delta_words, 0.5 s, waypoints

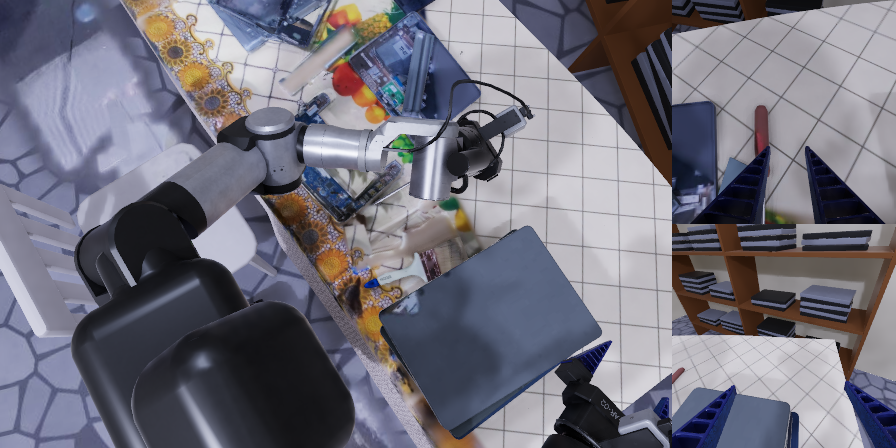R 427 705 -65, 71 26 65, 67 1 -74, 103. L 315 908 356, 61 70 36, 48 3 -88, 36. Camera 1012, 0 98 21, 100 0 0

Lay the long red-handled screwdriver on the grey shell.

R right 0 L left 15 down 49 away 40 tipnear 2 ccw 5 tipright 1 open 1
